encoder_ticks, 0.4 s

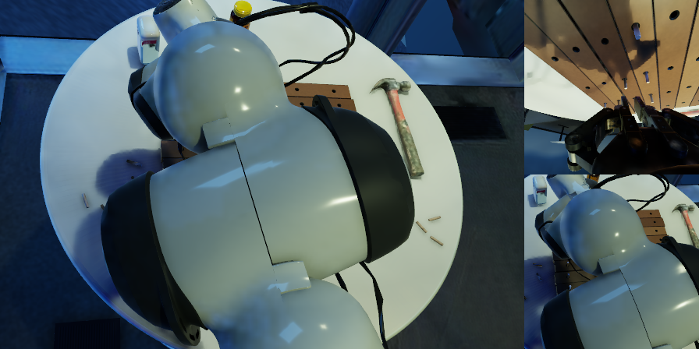R joints 32 44 -26 -97 -17 115 131, 598 -24 86, -21 -61 -77, 94 -34 1, 18. Camera 105 192 850, 48 -22 -85, -6 -98 21
2416,2548,1756,943,1856,3359,3535,18

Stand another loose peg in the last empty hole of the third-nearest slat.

2373,2374,1806,740,1975,3541,3452,18
